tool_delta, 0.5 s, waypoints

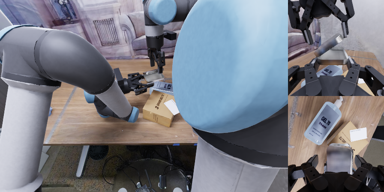R 50 392 543, 7 98 -19, 34 -20 -92, 85. L 13 439 512, 94 1 34, 34 0 -94, 60. Camera 633, -2 73 68, 100 2 0

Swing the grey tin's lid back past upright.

R501490491523500500501 L500500500500500500460
